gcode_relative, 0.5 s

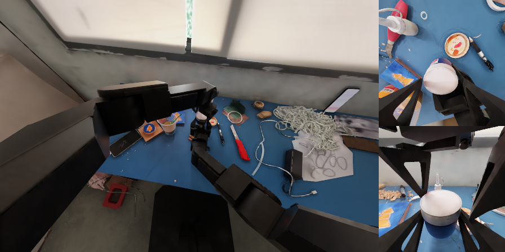R 582 -55 63, 99 -15 -4, -15 -99 1, 60. L 584 -56 97, -1 -1 -100, -66 -75 2, 79. Base. Camera 216 24 614, 51 -2 -86, -1 -100 1

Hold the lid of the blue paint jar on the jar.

T1 G91 G1 X-0.6 Y-0.3 Z-1.3 A-0.3 B1.1 C-0.5 S19.8
T2 G91 G1 X-0.3 Y1.1 Z1.8 A0.4 B-0.5 C-14.0 S79.6
